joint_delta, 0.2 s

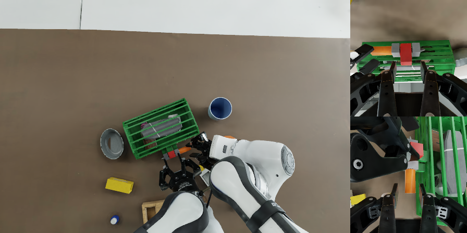R joints 19 3 9 -137 62 149 -141, 458 -76 67, 6 58 -81, 87 37 33, 37. L joints -42 13 -23 -121 62 119 58, 423 -10 92, 65 30 -70, -40 92 3, 45. Camera 449 0 875, 16 -2 -99, 2 -100 2

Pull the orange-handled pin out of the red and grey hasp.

R504515507506509517494499 L507507506495515526481501
